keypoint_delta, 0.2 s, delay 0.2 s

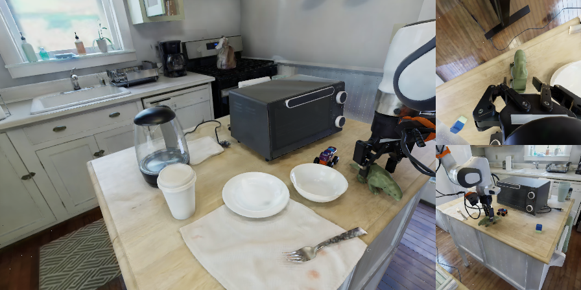R 387 370 477, 1 100 -1, -98 1 -18, 72. Camera 413, -4 47 88, 100 8 0

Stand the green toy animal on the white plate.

R498514507495501501503500503
